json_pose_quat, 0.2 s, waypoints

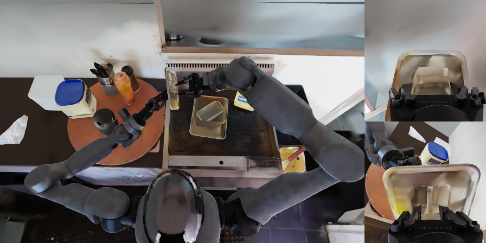R 461 17 455, 24 72 -65, 88 13 47, 32. L 458 48 449, 49 -73 48, -50 22 84, 74. Camera -24 -28 1182, 43 3 -90, 2 -100 -2
{"right": {"position": [0.461, 0.017, 0.455], "rotation": [0.122, -0.526, -0.740, -0.401], "gripper": 0.032}, "left": {"position": [0.458, 0.048, 0.449], "rotation": [0.778, 0.502, 0.075, 0.370], "gripper": 0.074}}

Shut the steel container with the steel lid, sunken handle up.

{"right": {"position": [0.460, 0.029, 0.452], "rotation": [0.124, -0.524, -0.741, -0.402]}, "left": {"position": [0.457, 0.048, 0.449], "rotation": [0.778, 0.502, 0.075, 0.369], "gripper": 0.056}}
